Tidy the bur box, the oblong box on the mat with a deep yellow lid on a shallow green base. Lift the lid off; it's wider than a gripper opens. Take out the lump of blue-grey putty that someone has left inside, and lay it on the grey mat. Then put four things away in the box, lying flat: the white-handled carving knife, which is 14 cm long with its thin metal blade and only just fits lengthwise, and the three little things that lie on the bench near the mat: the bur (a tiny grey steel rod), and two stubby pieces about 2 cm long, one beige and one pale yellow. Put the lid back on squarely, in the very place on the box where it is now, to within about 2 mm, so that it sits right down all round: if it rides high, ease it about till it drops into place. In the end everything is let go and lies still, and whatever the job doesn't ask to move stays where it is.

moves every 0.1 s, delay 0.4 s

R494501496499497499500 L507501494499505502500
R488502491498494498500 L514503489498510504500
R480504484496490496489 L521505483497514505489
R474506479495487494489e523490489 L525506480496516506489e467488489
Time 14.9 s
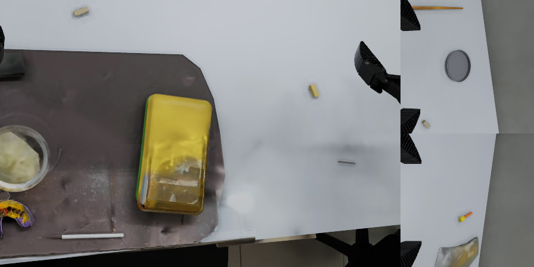C574 R629680298478559577596501527106e627637167 L465681296522559578597498475105e476639167

R470506478495485494484e526488490 L527506478496517507484e464487491
R469507476495484494489 L526507477496518508489
R469507476495484494487 L528507477495518507487
R470507476494485494491 L527506478496517506491
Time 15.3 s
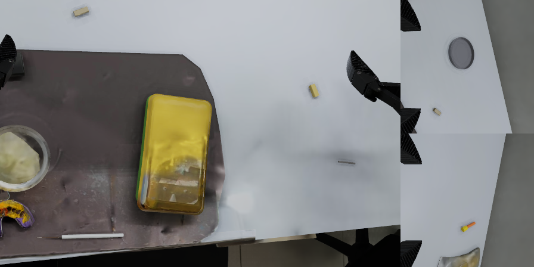C574 R623681293473563573593499536102e630636165 L471682292530563572592501461102e470638165

R469507476494485494487 L527505478496517506487
R469506477495485494490 L527506478496518507491
R469506477495485494487 L526505479496518507487
R469505478495485494490 L527505480496518506491
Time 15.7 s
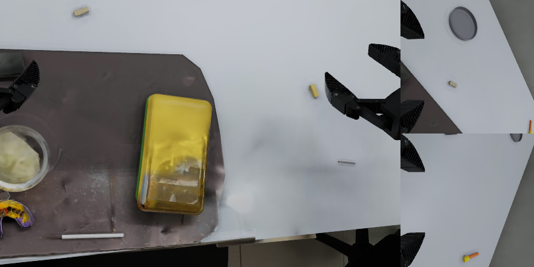C574 R612683284464570561583494556086e639631163 L482684284539570560579507440086e458633163

R469504479495484495487 L527504480496517506487
R469504478495484495491 L527504480497517507491
R471504479496485494487 L526504480497518507487
R469504479496485494490 L526504479496518506491
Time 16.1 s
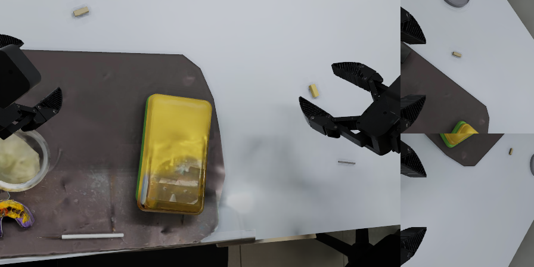C574 R600686274459578548569493572072e646628165 L493687275546577544561509421073e451629166

R469504479495484494487 L526504480496517506487
R469504479495484494491 L527504481496517507491
R472504481496485494487 L525504482497518507487
R473504481496485495490 L523503483497518506491
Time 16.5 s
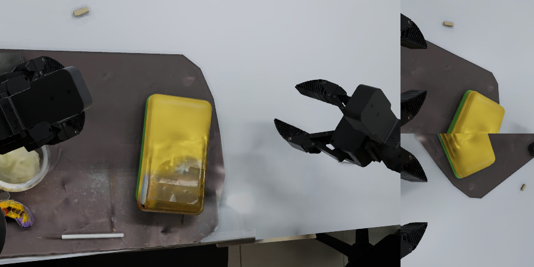C574 R588688264457584533552493585059e651625171 L504689267547584528539508408060e445626172

R485502490498491497493 L513502490498510503494
R488503492498493497500 L511503493499507503500
R488505490498493497500 L512504491499508503500
R485504490498493497500 L514504489498508503500
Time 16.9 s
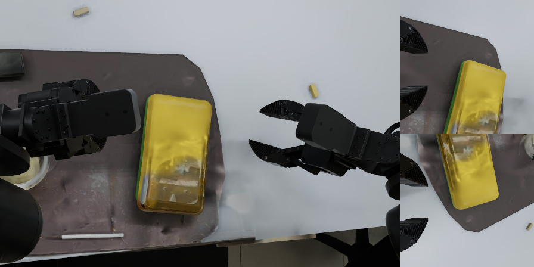C574 R577691255458589517532496595045e652624181 L514690259544589511515505401046e444624181

R488503492498495498500 L510503492499506502500
R490503495499496499500 L509503494499505502500
R493503496499497499500 L507503495499505502500
R494502496499497499500 L507502496499504502500
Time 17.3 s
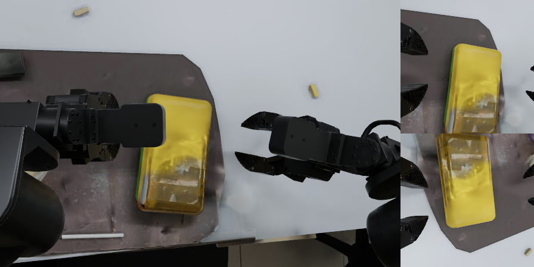C574 R571692250461591510521498598041e651624188 L519692255541591504502503400043e445624186

R495502497 L505503496499504502500
R495502498500498499500 L506503496499504501500
R495502497499498498500 L505503496499504501500
R496502498499498499500 L505502497499503501500
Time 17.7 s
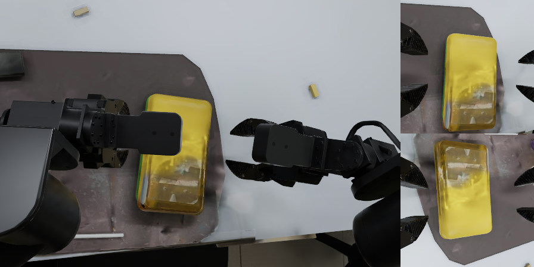C574 R568693248462592506515500599041e649624191 L523693253539592499495501400043e446625189

R497501500 L503501499
hold
hold
hold
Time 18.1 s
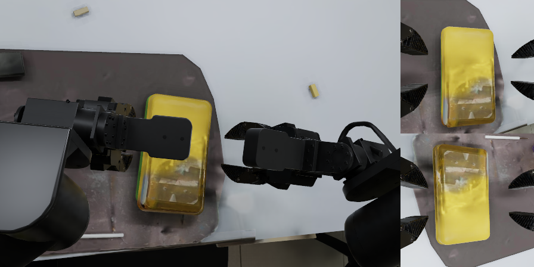C574 R566694246463593504512500599041e648625193 L525694251537593496490500401043e447625191

hold
R501506494500499500500 L503505494
R502513488 L506511487501499501500
R502521489 L507520486
R500525494 L507524490
R497522498 L503523496
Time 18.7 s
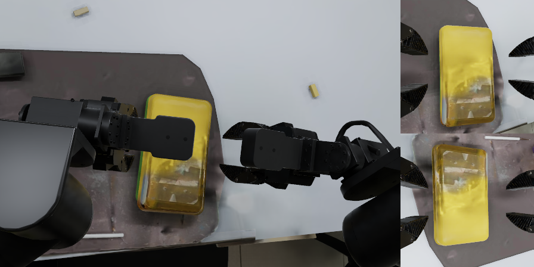C574 R565694246463593504511500599041e648625193 L525694251537593496489500401043e448626191

R497518497 L503519497
R495510499 L505510497
R494504499 L507504496
R492501500 L507501498
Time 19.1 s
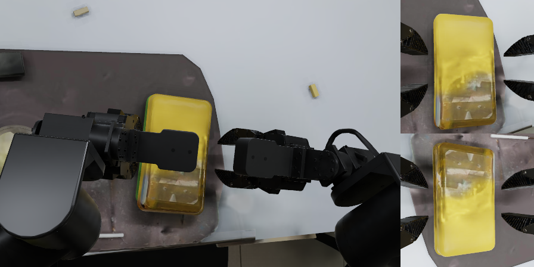C574 R565702244463593504511500599041e647626190 L528702248536593497490501401043e450628189

R494500502 L506501499
R493499501 L507500498
R493498501 L507499497
R493489500 L507490497
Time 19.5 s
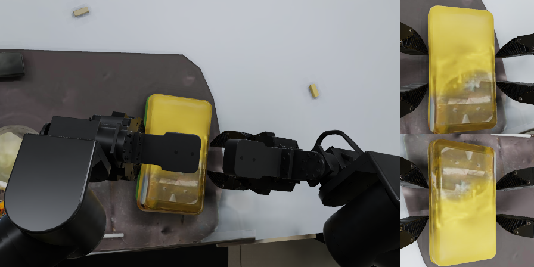C574 R563705243463593504511501599041e645627190 L530705247536593497490500401043e452629189

R493481500 L507482497
R506480501 L520482498
R519485500 L533486497
R529492499 L543491494499502497500
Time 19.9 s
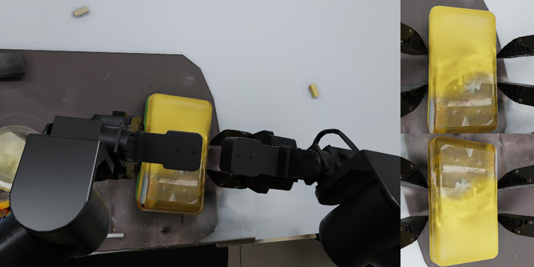C574 R563706243465594504512501599041e645628190 L530705247535594497491500400043e453630190

R530496497 L544495494499502497500
R518497497 L531498495
R518496497 L532498495
R523496498 L537498496
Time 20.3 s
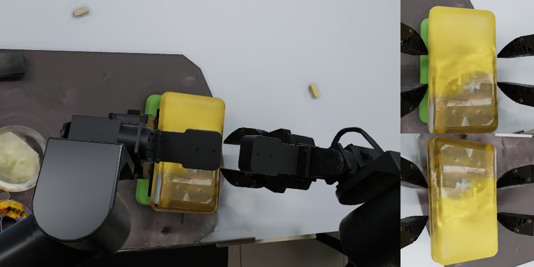C574 R570701244465593504512500599041e650624189 L536701248534594497491500400043e457631192

R519497498 L532497495
R518498498 L531497494
R523497497 L537498495
R519498498 L532496495
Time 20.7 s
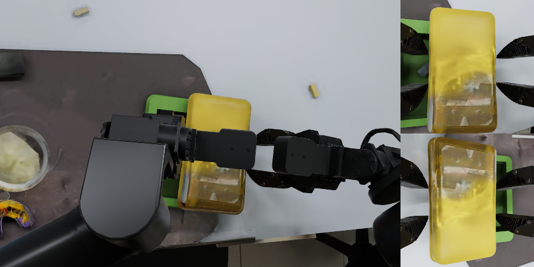C574 R581700244465593504512500599041e657619185 L548700248535594497491500400043e465634196

R519498497 L531496495
R523498497 L537498495
R520499498 L532496495
R518500497 L531498496
